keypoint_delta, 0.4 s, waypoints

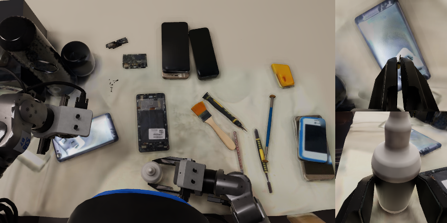R -27 655 44, -95 26 16, 17 0 99, 43. L -199 638 128, 28 96 -4, -10 -1 -99, 3. Camera 703, 0 96 27, 100 0 0

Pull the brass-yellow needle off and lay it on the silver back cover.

R500500500494500466505500534 L503504500494502506493502497
